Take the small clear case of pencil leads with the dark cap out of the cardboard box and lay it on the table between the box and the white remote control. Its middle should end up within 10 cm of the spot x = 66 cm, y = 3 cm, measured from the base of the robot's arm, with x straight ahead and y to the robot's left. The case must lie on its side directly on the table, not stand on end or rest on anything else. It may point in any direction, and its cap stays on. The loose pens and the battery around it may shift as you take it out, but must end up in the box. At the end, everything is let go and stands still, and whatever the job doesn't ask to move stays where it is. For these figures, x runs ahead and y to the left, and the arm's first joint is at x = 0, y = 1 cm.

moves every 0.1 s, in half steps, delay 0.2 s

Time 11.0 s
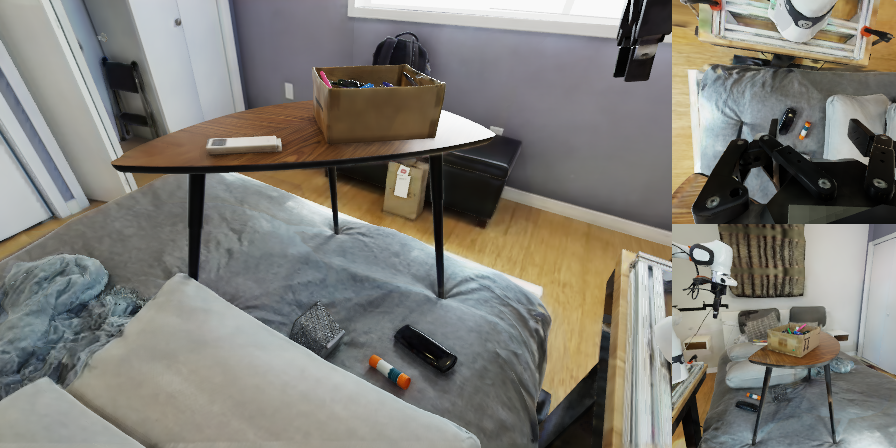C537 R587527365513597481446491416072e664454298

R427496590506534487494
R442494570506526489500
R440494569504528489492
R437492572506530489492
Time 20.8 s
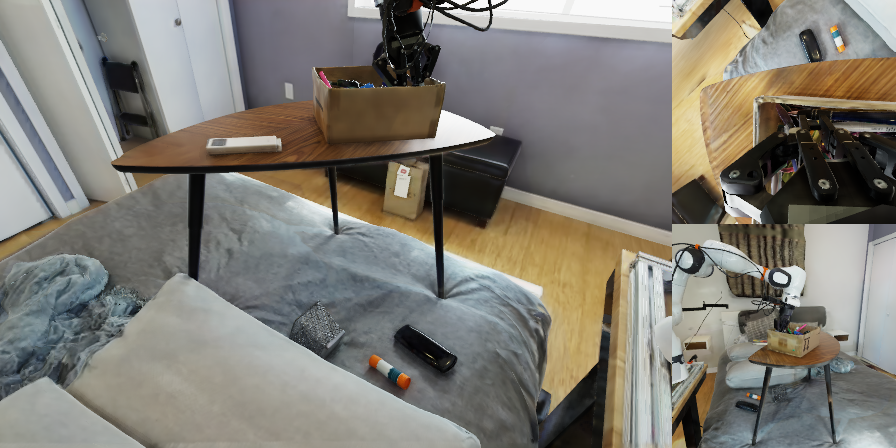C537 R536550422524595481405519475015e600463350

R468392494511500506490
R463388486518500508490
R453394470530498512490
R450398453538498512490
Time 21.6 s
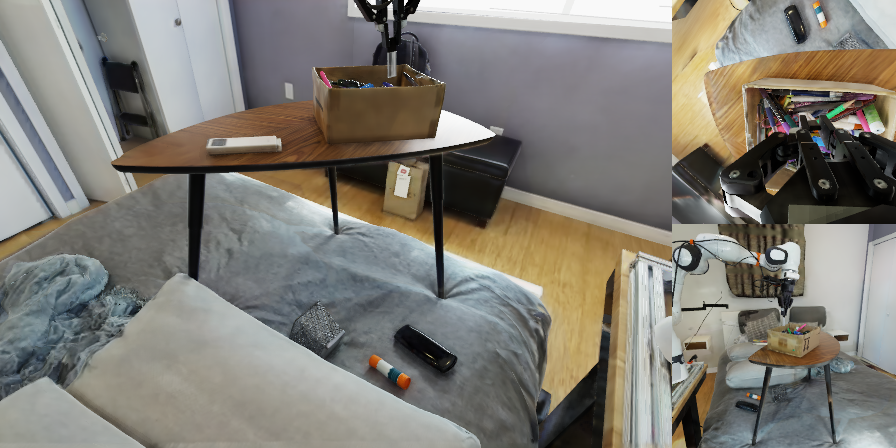C537 R517521416514599507404515478015e603458341

R462502448536496513490
R472504455530498512490
R466502447531496514490
R459498445535496515490
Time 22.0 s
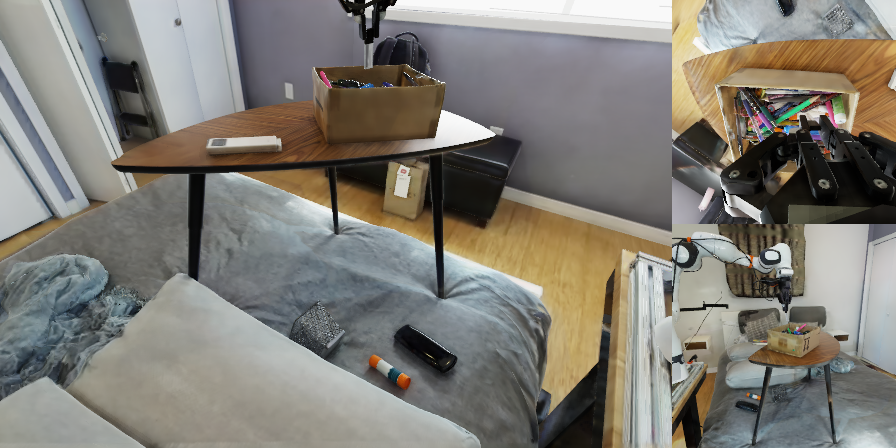C537 R507520410508597523403513480015e606455334

R469498452531496514490
R465498445533496515490
R459498443535496515490
R471500453529496514490
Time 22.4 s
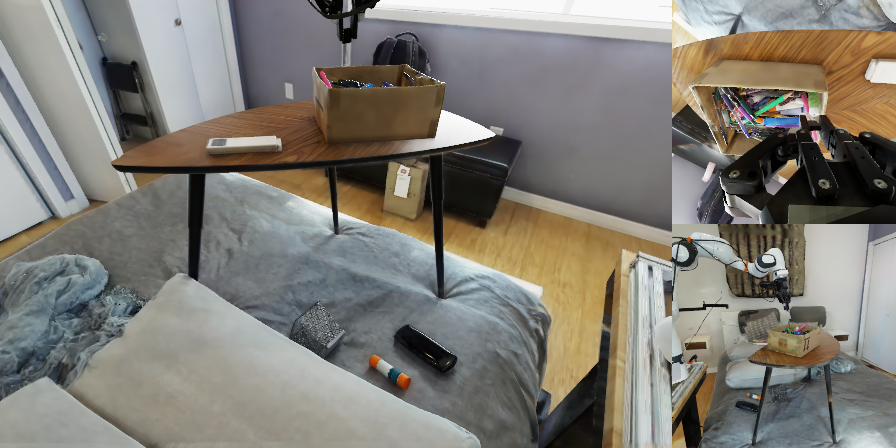C537 R499519404502593537402510481015e607453330

R469514452533496515490
R468526456537496516490
R473552460541494517490
R479576460541494517490
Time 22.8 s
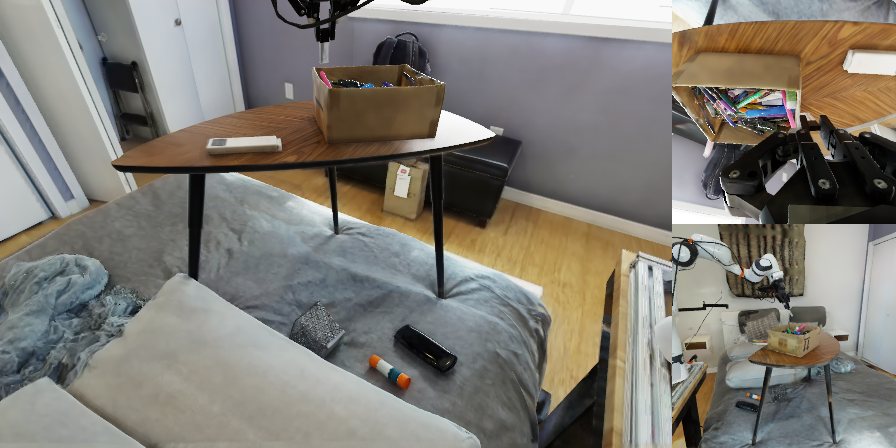C537 R489520398495583556402506482015e606453327

R495568469528494511490
R507572479520494509490
R512566489517494507490
R514562494517494507490
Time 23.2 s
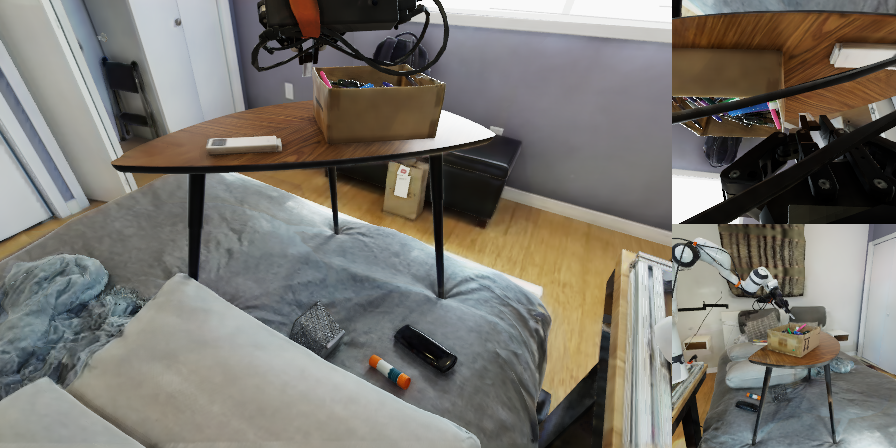C537 R485529394490572569402503482015e605453326

R516560490513494506490
R516552488509494505490
R514544488508494502490
R516536490506494502490
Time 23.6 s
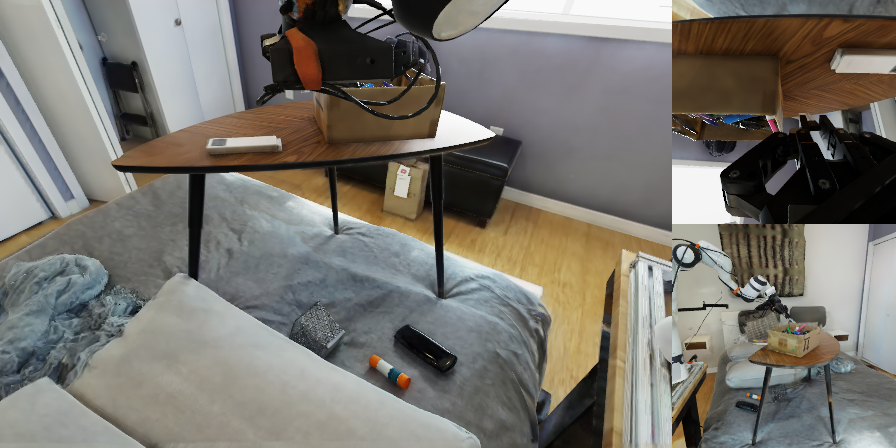C537 R485536395487566574402501482015e604454326

R516532490506494502490
R516532490504496501490
R516532490504496501490
R516532490504494501490
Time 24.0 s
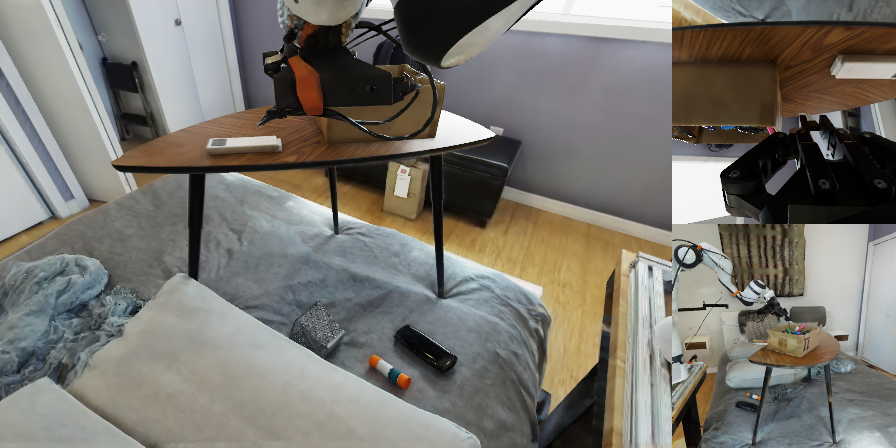C537 R485539395486563576402500481015e603454326

R515530492502494501490
R517524493
R517518493
R517514493
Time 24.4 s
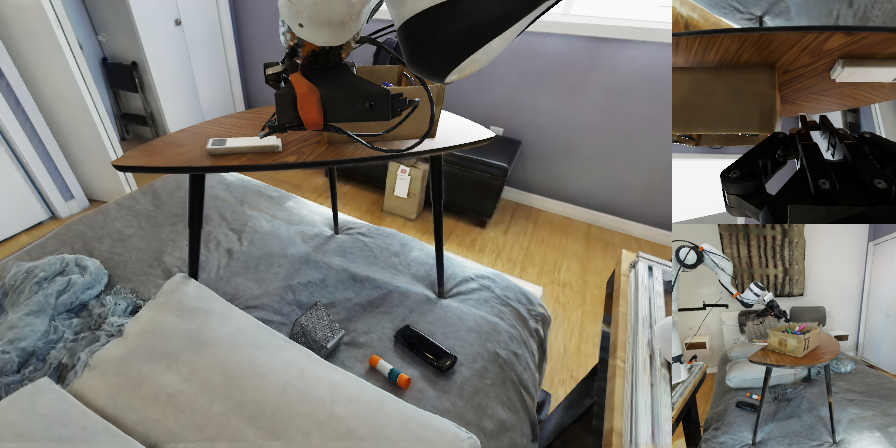C537 R485542394485561577402499481015e602455326

R517514493
R518514491
R517510493
R515502492
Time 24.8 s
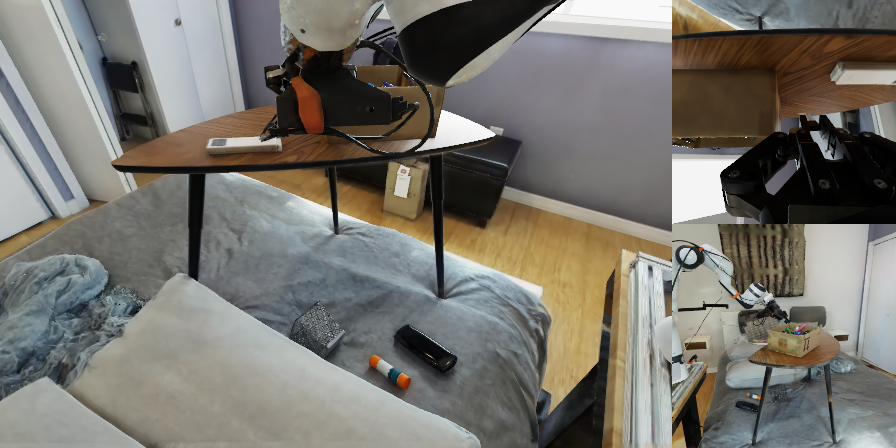C537 R485543394484562577402500480015e602455326

R512494495
R509490497
R505492497
R503496499
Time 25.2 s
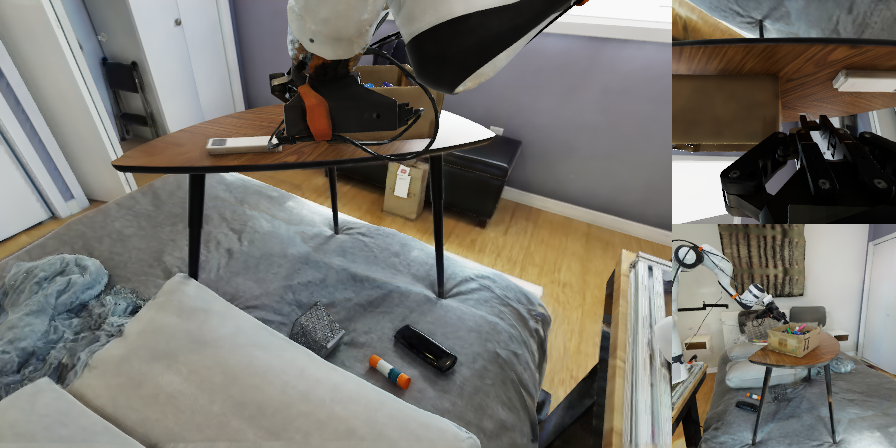C537 R486544393484562577402500479015e603454325

hold
R497504501
R497504501
R496502501
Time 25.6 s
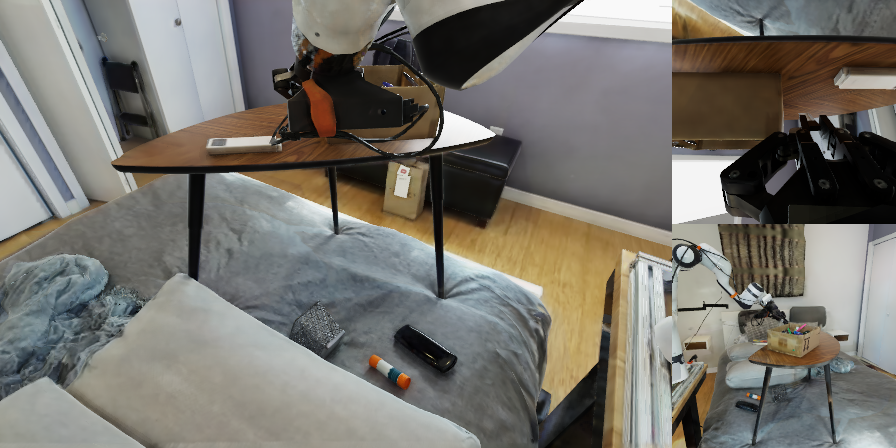C537 R487543393483562577402500479015e604454325

R495502503
R495502503
R495502503
R495502503
R495502503
R494512506506500500490
R492522512512500502490
R491540522522502505490
R491556527527502507490
R494566532532504506490
R497562530532506506490
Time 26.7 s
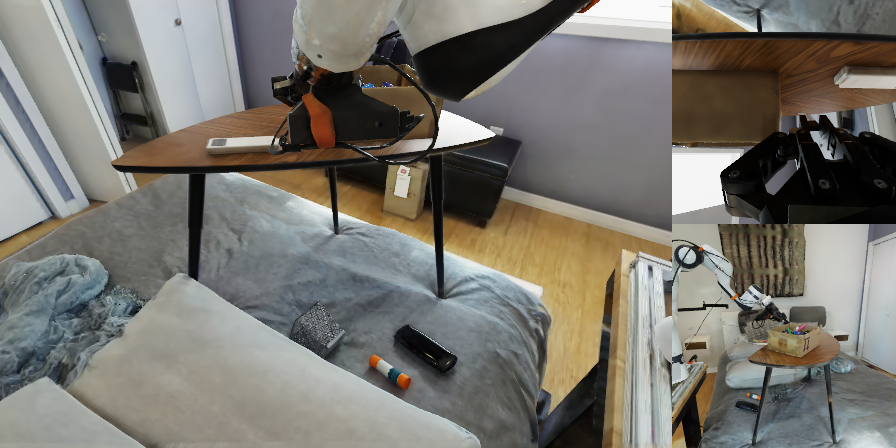C537 R486547396481555581403500477015e601455326

R497548524527506507490
R496536518522506505490
R495524515517504505490
R494516513513504504490
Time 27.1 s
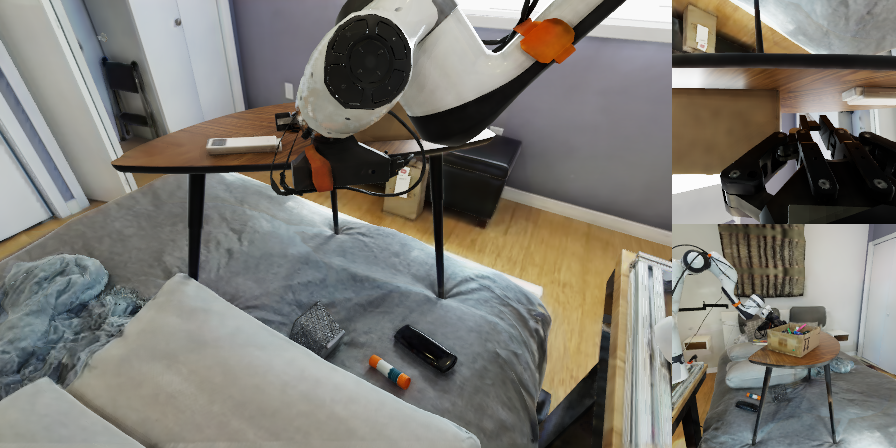C537 R485557399480544588403501477015e594459327

R494508511511504504490
R495506509510506503490
R494506506508504502490
R494508506508504502490
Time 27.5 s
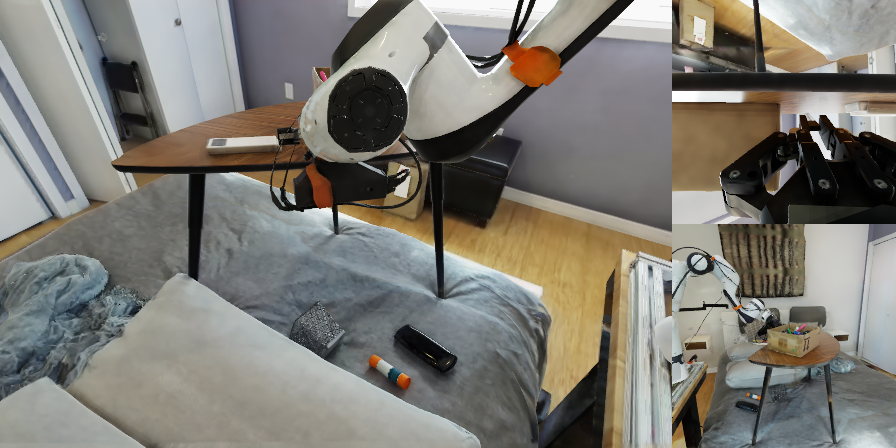C537 R485561400480541589403501477015e591461327

R494510506506504502490
R496510507506504502490
R496504507505504504490
R494500506505504504490
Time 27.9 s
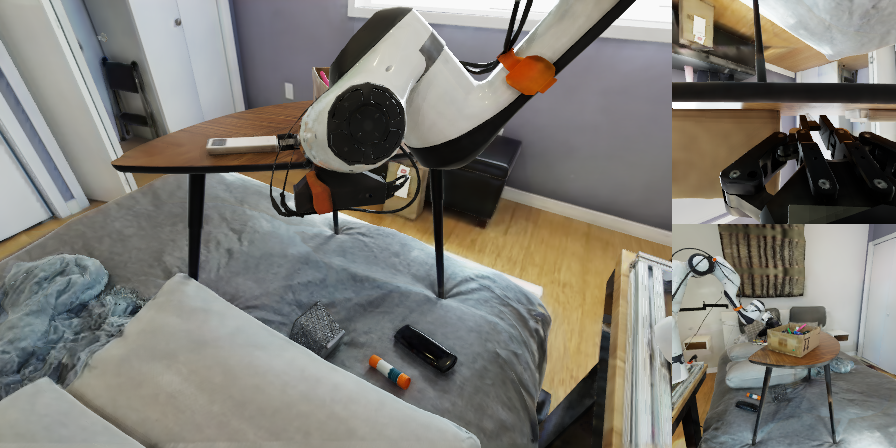C537 R485563400480540589403501477015e590462327

R496498507506504502490
R496498505506504502490
R496498505506504502490
R496498505506504502490
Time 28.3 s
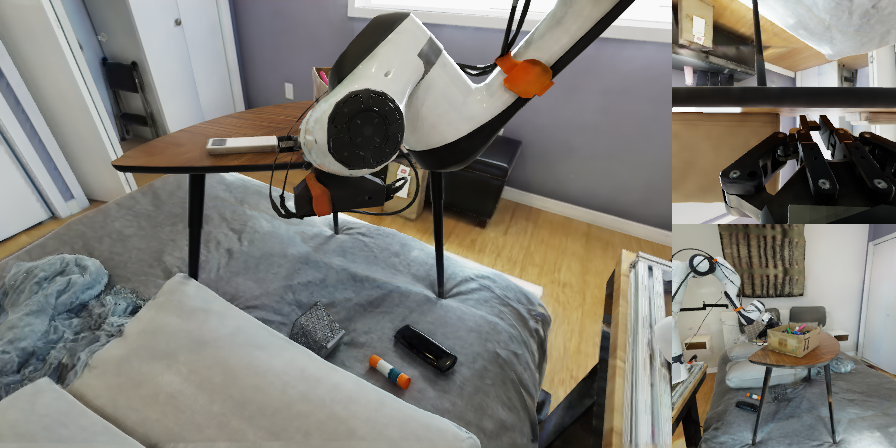C537 R485564401479540589403501477015e589463328

R497498503504504501490
R497498503
R497498501
hold
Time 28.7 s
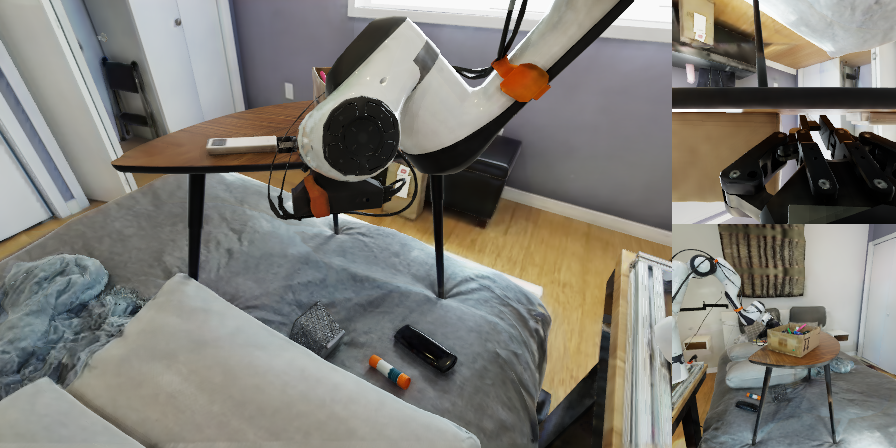C537 R485564401480538590402501479015e588463327

hold
hold
hold
hold
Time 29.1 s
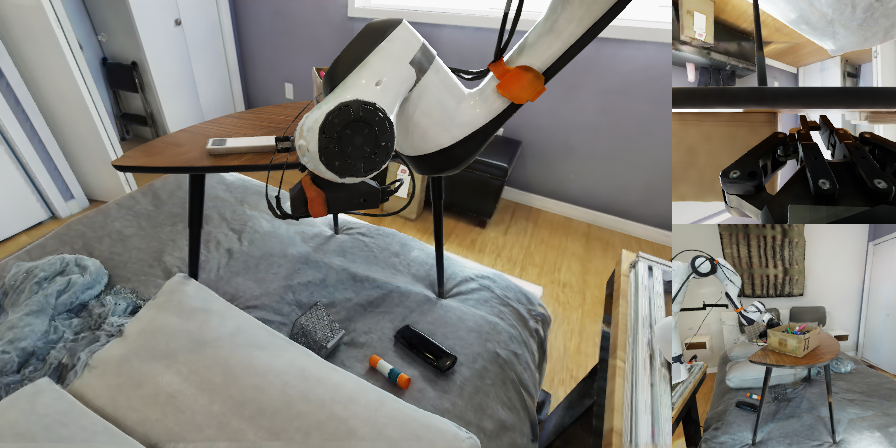C537 R484563401481537591402500479015e588463327

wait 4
R503498499500500500526
R503498499500500500525
R503496499500500500525
R503496499500500500517
R505482491496500499516
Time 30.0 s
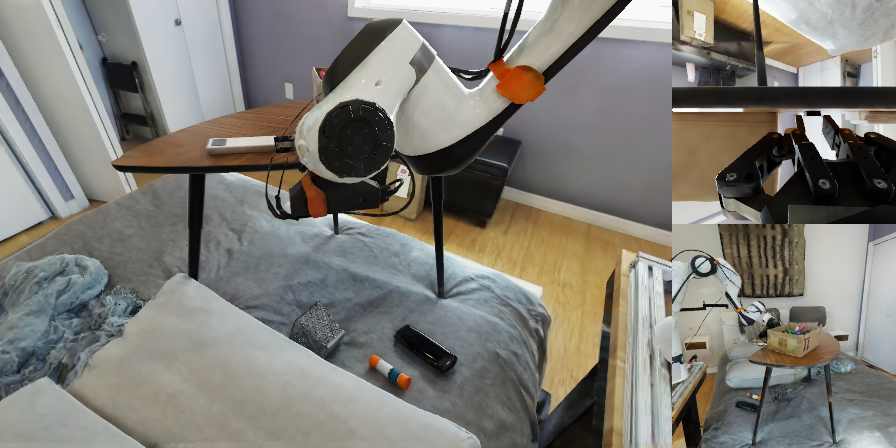C537 R484563401481537591402500479032e588463327

R507470483492500499508
R508444467484500497522
R511424453479498493515
R513410441473496491527
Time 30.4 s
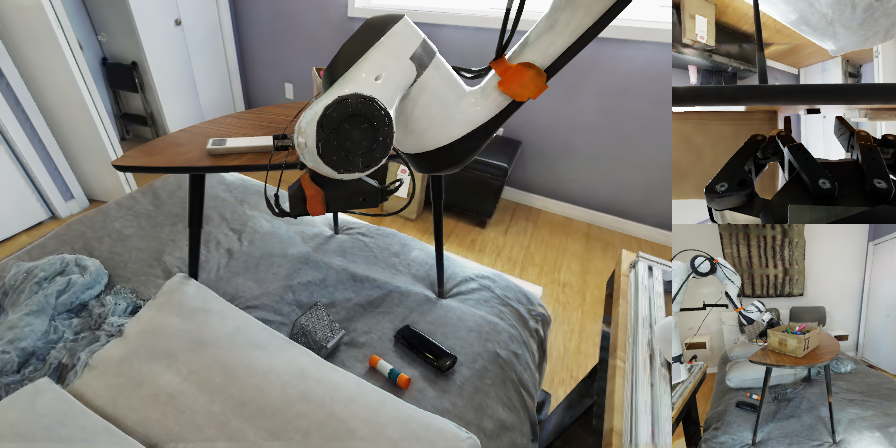C537 R485560399483541590402499482054e591461326

R516404436471492491519
R518420443475492492519
R519436454479492493510
R518466470485492493507
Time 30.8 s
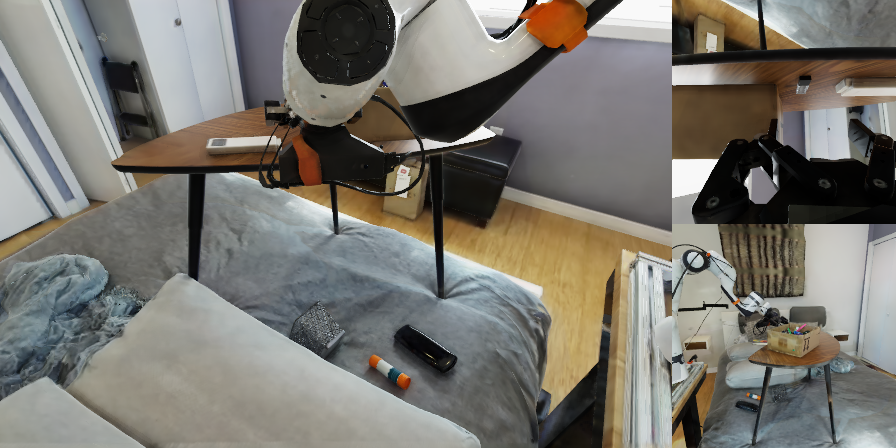C537 R485548392485550585401499483077e597457324

R514488483489492494500
R511502491493492496500
R508508494495492496500
R506506496495492496500
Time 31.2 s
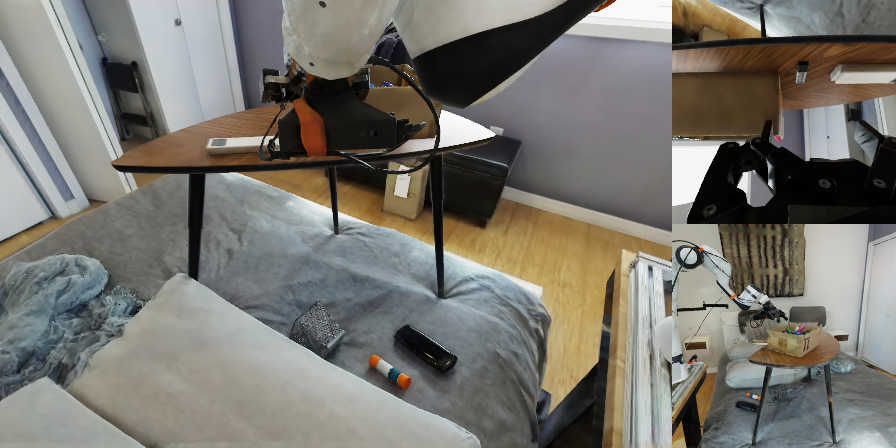C537 R487543389485554583402499483085e603454323

R505504497497492497500
R504500499496494499500
R504496499
R504496499
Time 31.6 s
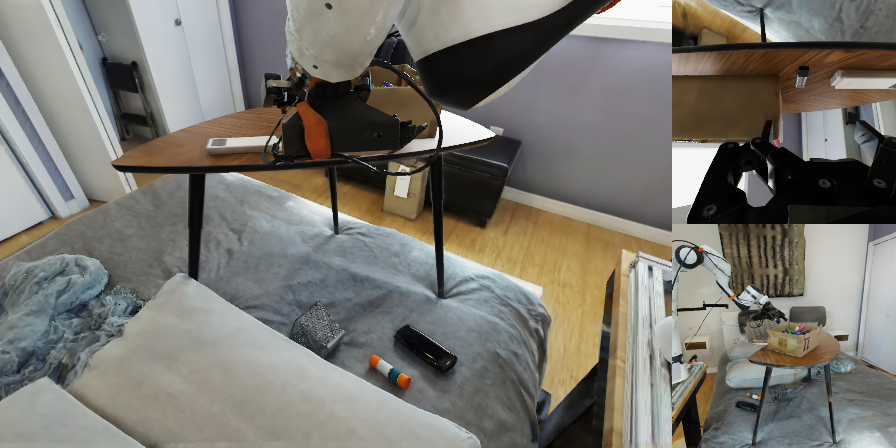C537 R487544389484556582402500480085e603454323

R503496499
hold
hold
hold
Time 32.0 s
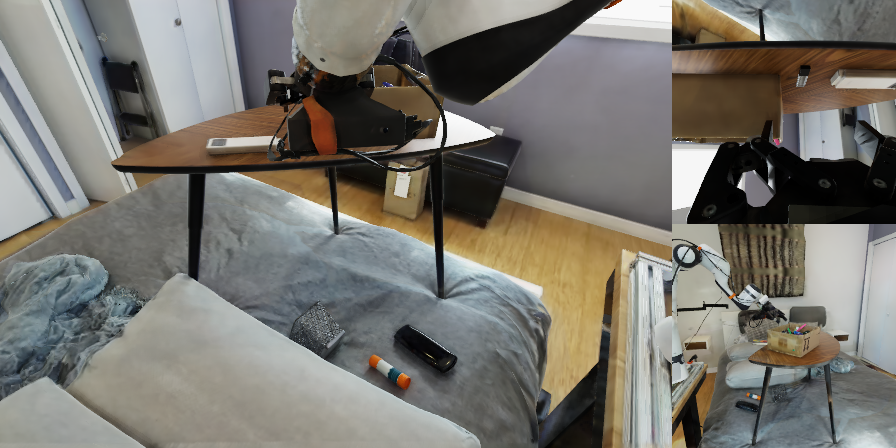C537 R488543388483556581402500479085e605453323

hold
hold
hold
hold
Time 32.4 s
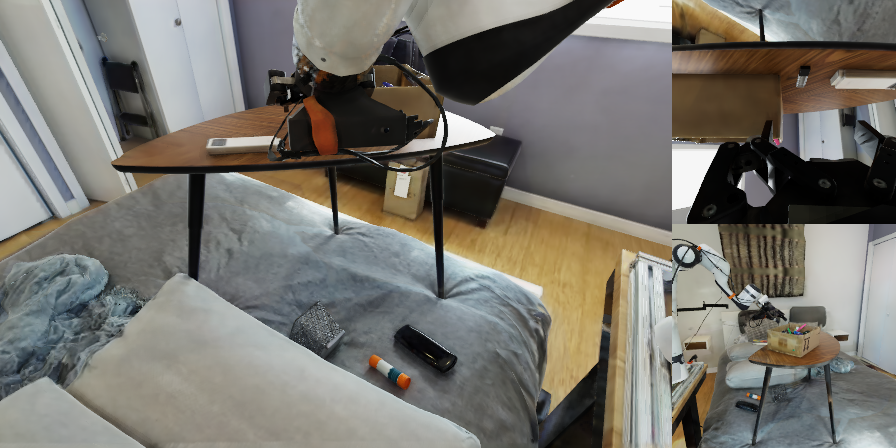C537 R488543388483556581402500479085e605453323

hold
hold
hold
hold
